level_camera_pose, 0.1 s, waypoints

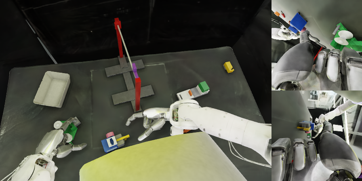R 4 722 144, -67 22 -71, 44 -65 -62, 95, tips -64 -42 199, -65 -155 197, -27 -77 97, -7 -79 92, 11 -86 81. L -242 752 140, 53 79 31, -49 -1 87, 97, tips -63 41 195, -66 155 195, -27 78 98, -5 79 94, 13 86 84. Camera 800, 0 91 42, 100 0 0
R501681286433522429544435438095t500500500i500500500m500500500r500500500l500500500 L440688285553579531451499587097t500500500i500500500m500500500r500500500l500500500

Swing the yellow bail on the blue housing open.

L463686272565571527461500592097
